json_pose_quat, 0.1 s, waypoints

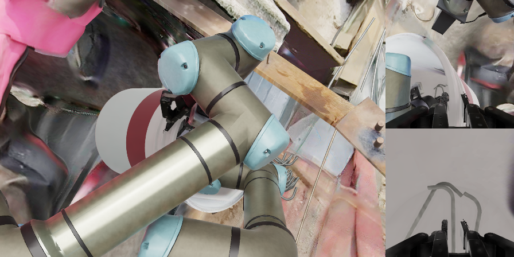R 464 307 61, -33 65 -69, -58 44 69, 21. L 466 193 380, -37 30 -88, -27 87 41, 21. Camera 189 -23 1242, 32 19 -93, 52 -85 0
{"right": {"position": [0.464, 0.307, 0.061], "rotation": [0.028, 0.355, -0.848, -0.393], "gripper": 0.021}, "left": {"position": [0.466, 0.193, 0.380], "rotation": [0.159, 0.170, -0.954, -0.187], "gripper": 0.021}}

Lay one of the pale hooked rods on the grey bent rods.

{"right": {"position": [0.462, 0.309, 0.057], "rotation": [0.021, 0.356, -0.847, -0.394], "gripper": 0.020}, "left": {"position": [0.465, 0.193, 0.380], "rotation": [0.160, 0.170, -0.956, -0.179], "gripper": 0.000}}
